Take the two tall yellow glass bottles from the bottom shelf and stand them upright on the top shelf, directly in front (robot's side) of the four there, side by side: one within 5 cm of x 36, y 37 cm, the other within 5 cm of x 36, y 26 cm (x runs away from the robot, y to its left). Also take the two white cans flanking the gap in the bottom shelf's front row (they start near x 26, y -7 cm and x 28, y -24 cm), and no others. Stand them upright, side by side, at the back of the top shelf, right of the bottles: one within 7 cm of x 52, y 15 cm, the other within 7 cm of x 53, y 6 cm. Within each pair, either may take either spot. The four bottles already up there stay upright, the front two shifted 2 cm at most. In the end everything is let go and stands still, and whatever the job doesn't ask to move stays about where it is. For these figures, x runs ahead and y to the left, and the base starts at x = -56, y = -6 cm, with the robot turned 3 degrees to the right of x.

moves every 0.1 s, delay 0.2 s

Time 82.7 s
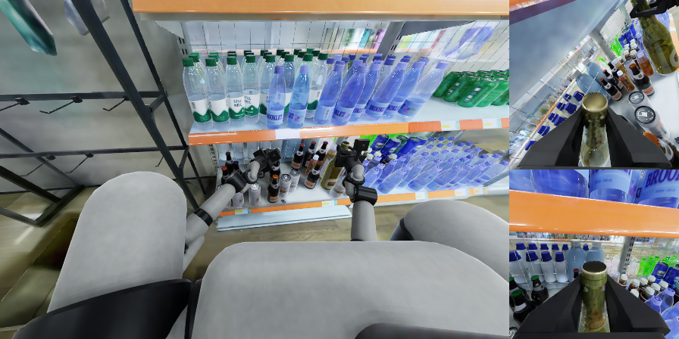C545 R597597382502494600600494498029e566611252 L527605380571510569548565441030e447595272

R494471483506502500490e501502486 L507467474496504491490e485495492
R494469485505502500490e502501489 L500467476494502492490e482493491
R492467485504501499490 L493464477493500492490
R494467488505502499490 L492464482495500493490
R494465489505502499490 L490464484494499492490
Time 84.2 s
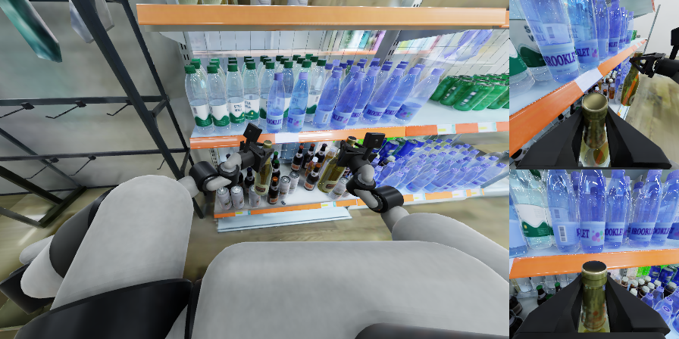C545 R586579364504492600600501496029e601596235 L514578354574513566566504425030e418572261

R489456497506499498490 L500464500
R493463496503502498490 L502469499503500498490
R488457498505499499490 L502460498503501497490e497459503
R490458498505500499490 L503468496500501497490e497459503
R495462498504502498490 L503470499502501497490
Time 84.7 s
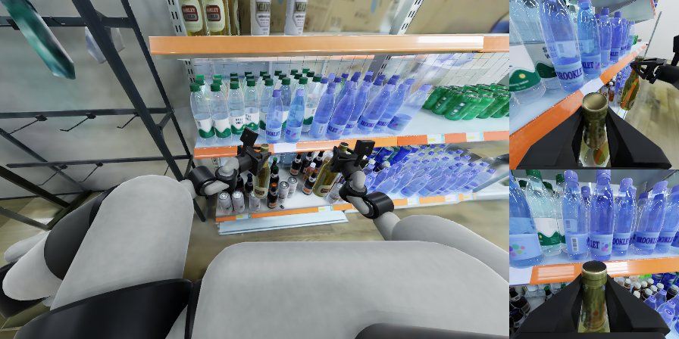C545 R581584363502492600600501498029e599597233 L512581353573514567567502426030e416569260

R491451500507499498490 L501456502504501498490
R491455499505499499490 L504463499
R495462498504501498490 L506469498502502498490e501468504
R490451501507498498490 L505457499503501498490e498457507
R491455498504500499490 L504462499
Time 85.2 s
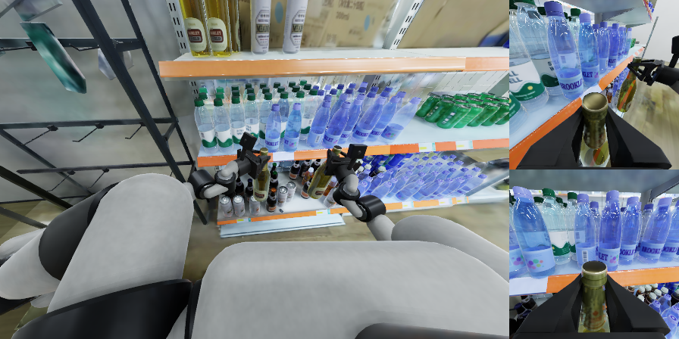C545 R576587362499493600600501501029e598598233 L512586352574514565566500425030e415567260

R489441502508497499490e509464509 L502441502505500498490
R494448501506499498490 L502454502503500498490
R497457498504502498490 L503468501502501498490e501467504
R493450500506500499490 L503457501503501498490e499458506
R494455499504500500490 L504460499
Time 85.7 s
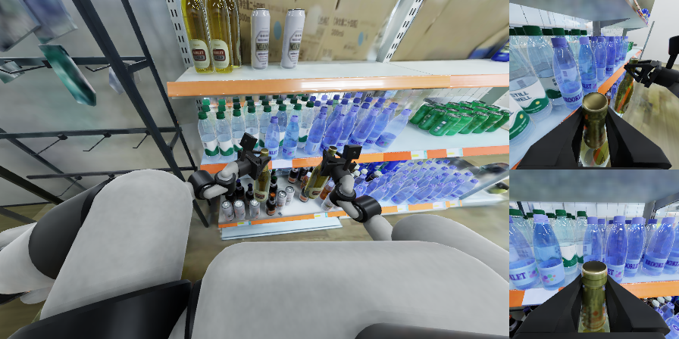C545 R571587362496492600600501504029e598598234 L512586352575514565565501424030e415564262

R499459499504501499490 L505462501504501498490
R499448501507500498490 L505453501503500498490
R498454499504501499490 L504463500
R497440502508499499490 L505445499502501497490e498451507
R498449500506500499490 L504456500502501498490e500456507
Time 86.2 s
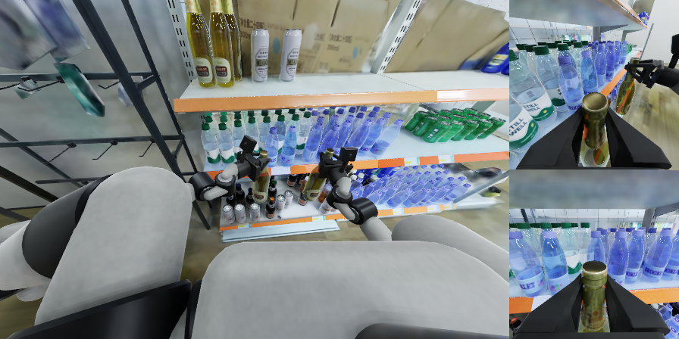C545 R569589361495493600600501505029e597599233 L512587352575514564565501424030e415562263

R499458499503502498490 L503466502503500498490
R501448501505501499490 L501455504504499498490
R501453499504502500490 L504462499
R503437503509500499490 L506443499502501497490e499453506
R502448501506501499490 L504456501e500458506
